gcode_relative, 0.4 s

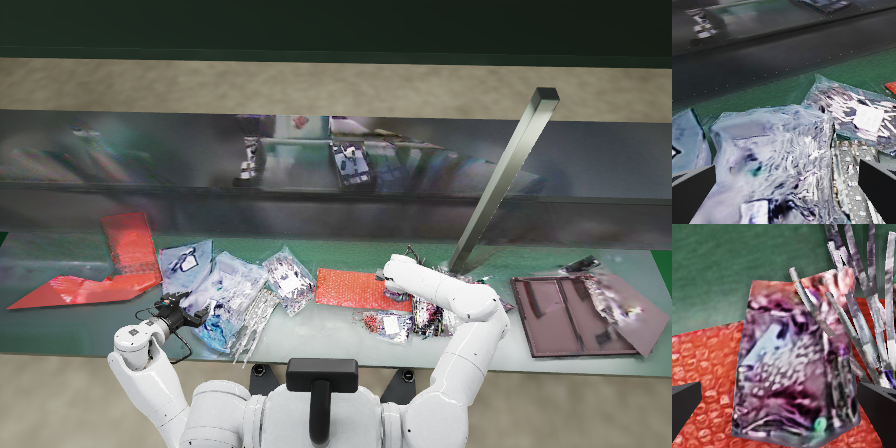R 513 -216 69, 31 -9 -95, -29 -96 -1, 89. L 360 418 241, 76 -29 -58, -37 -93 -2, 90. Camera -86 -34 1387, 54 3 -84, 4 -100 -1

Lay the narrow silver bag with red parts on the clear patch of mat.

T1 G91 G1 X2.8 Y5.1 Z-3.7 A0.1 B0.8 C-0.9 S89.2
